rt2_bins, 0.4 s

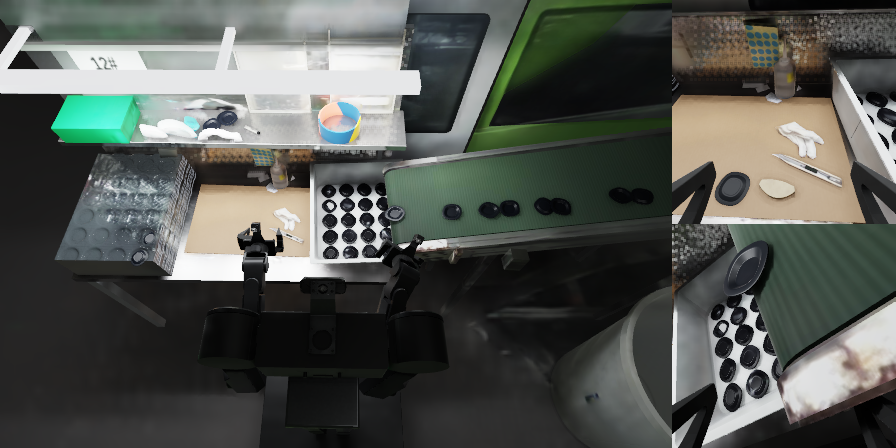R 375 -216 222, 78 3 -62, -29 -86 -41, 99. L 439 233 219, 93 2 -37, 1 -100 -1, 99. Camera -182 -37 1367, 49 2 -87, 2 -100 -1

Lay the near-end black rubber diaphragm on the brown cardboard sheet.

0 110 123 125 131 128 127 2 132 95 140 130 158 101 2
